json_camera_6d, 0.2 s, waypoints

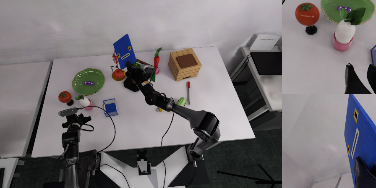R -62 -152 819, -55 -78 31, 56 -7 83, 5. L -346 122 893, -21 -30 93, 96 -26 14, 23. Camera 1034, -3 -49 -87
{"right": {"position": [-0.062, -0.152, 0.819], "rotation": [0.619, -0.626, -0.474, 0.560, -0.072, 0.826], "gripper": 0.005}, "left": {"position": [-0.346, 0.122, 0.893], "rotation": [-0.199, -0.919, -0.339, 0.957, -0.257, 0.135], "gripper": 0.023}}

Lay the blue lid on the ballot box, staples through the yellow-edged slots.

{"right": {"position": [-0.092, -0.130, 0.832], "rotation": [0.689, -0.650, -0.321, 0.450, 0.037, 0.892], "gripper": 0.000}, "left": {"position": [-0.346, 0.122, 0.893], "rotation": [-0.200, -0.919, -0.339, 0.957, -0.258, 0.135], "gripper": 0.024}}
